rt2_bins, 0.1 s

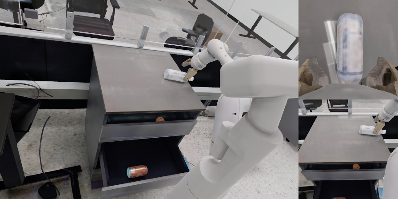R 686 -217 80, 33 28 -90, 94 -20 28, 107. Camera -208 510 700, 65 -41 -64, -29 -91 29

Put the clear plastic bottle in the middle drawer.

0 129 129 124 128 128 128 101
